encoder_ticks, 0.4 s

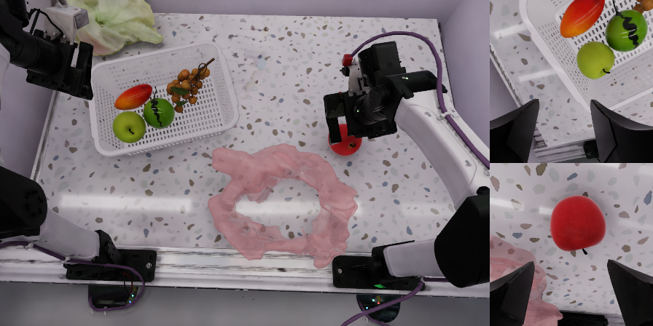R joints 12 88 67 -51 -1 0, 295 -238 112, 29 8 -95, 20 -98 -2, 86. L joints 12 97 98 -71 10 27, 345 362 210, 37 -9 -92, -28 -96 -2, 63. Camera -26 -13 798, 34 2 -94, 3 -100 -1
2182,3044,2812,1462,2031,2049,86,2189,3154,3163,1244,2163,2351,63

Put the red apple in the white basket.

2183,3047,2793,1488,2040,2050,87,2194,3131,3171,1226,2176,2340,64
